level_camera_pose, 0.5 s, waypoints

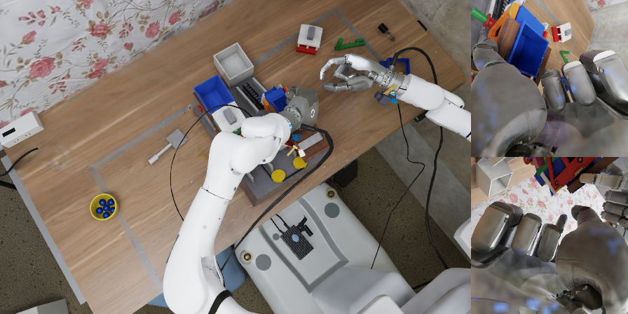R 238 942 443, -87 26 -41, 42 0 -91, 12, tips -57 -150 233, -54 -168 233, -29 -143 139, -8 -143 134, 11 -149 126. L 137 959 374, -36 73 59, 85 -1 53, 80, tips -76 123 221, -78 221 221, -33 153 124, -12 156 120, 8 161 112. Camera 1205, 0 97 24, 100 0 0
R559735361413526459542500409012t500500500i500500500m500500500r500500500l500500500 L534740343464573559585499553080t500500500i500500500m500500500r500500500l500500500

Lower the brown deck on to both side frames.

R559735361413526459542500409014 L535741344458572556585509552037i500501500
